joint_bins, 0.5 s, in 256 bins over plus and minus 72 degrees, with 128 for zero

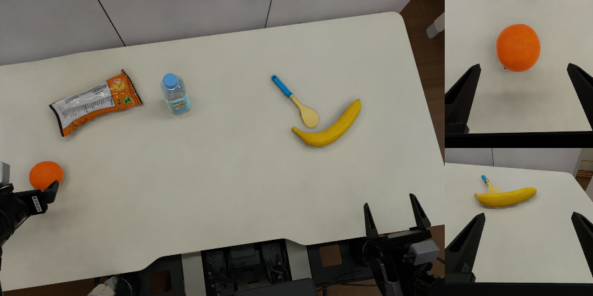R joints 0 2 0 0 2 -4, 121 -323 108, 100 6 0, 6 -100 7, 98. L joints 33 88 -58 31 -17 29, 272 452 112, 57 0 -82, -1 -100 -1, 98. Camera 152 45 840, 20 -3 -98, -14 -99 0

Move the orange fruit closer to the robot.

128 128 128 128 128 128 255 124 143 147 94 130 125 255
